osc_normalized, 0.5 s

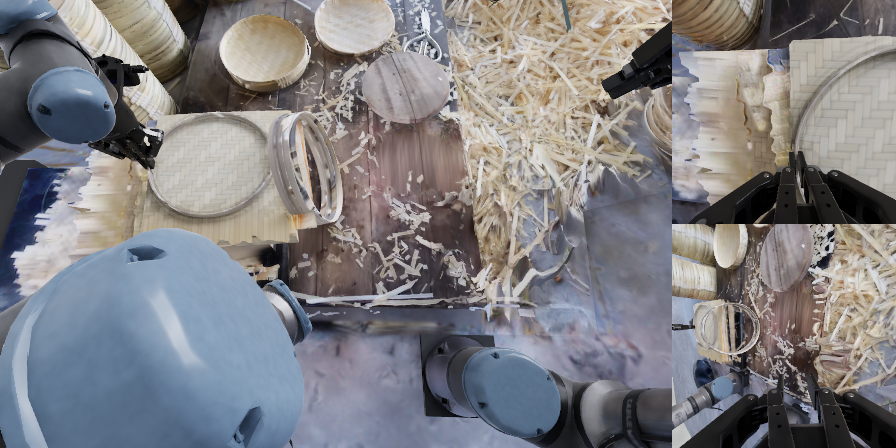R 462 -429 418, -8 60 -80, 10 -79 -60, 31. L 395 413 272, -5 6 -100, 13 -99 -7, 7. Camera 68 6 821, 34 3 -94, 3 -100 -2

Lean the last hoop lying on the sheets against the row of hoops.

[0.000, 0.000, 0.000, 0.000, 0.000, 0.000, 0.28, -0.013, 0.128, 0.442, 0.000, 0.000, 0.000, 1.00]
